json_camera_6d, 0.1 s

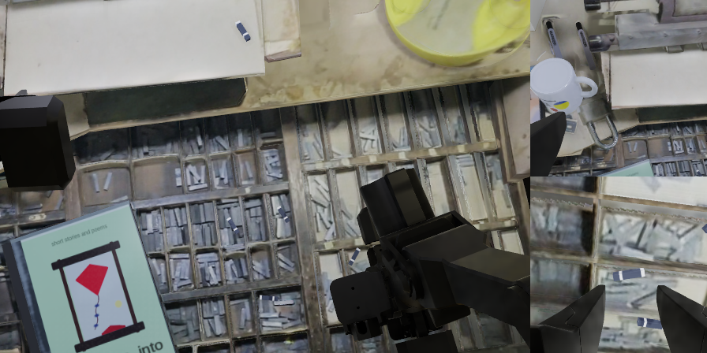R 153 136 893, -2 24 97, -24 -94 23, 31. L -226 -53 571, -2 -50 86, 100 -5 0, 86. Camera 797, 0 -33 -94
{"right": {"position": [0.153, 0.136, 0.893], "rotation": [-0.970, 0.231, -0.073, -0.242, -0.942, 0.232], "gripper": 0.031}, "left": {"position": [-0.226, -0.053, 0.571], "rotation": [-0.041, -0.863, -0.503, 0.999, -0.046, -0.002], "gripper": 0.086}}

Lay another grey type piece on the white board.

{"right": {"position": [0.153, 0.139, 0.902], "rotation": [-0.969, 0.233, -0.082, -0.246, -0.941, 0.231], "gripper": 0.031}, "left": {"position": [-0.226, -0.053, 0.570], "rotation": [-0.041, -0.863, -0.504, 0.999, -0.046, -0.002], "gripper": 0.086}}
